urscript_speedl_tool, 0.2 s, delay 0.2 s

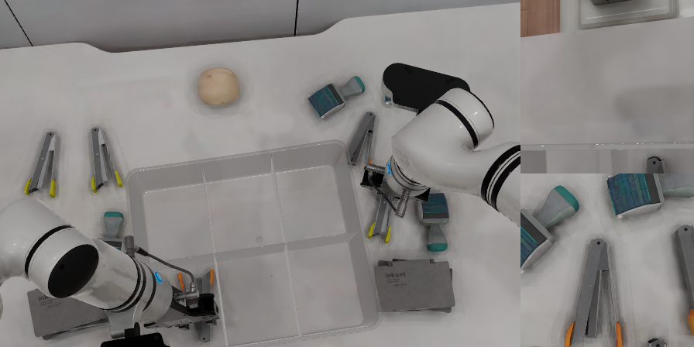R 176 920 285, 1 99 14, 97 3 -25, 17. L -80 890 110, 29 95 -5, -95 28 -13, 29. Camera 939, 0 95 32, 100 0 0

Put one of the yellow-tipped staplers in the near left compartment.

speedl(in_tool([0.024, -0.010, -0.186, 0.04, -0.01, -0.02]), a=5) # right
rq_move(250) # right
speedl(in_tool([-0.136, 0.028, -0.056, 0.08, -0.39, -1.80]), a=5) # left
rq_move(77) # left
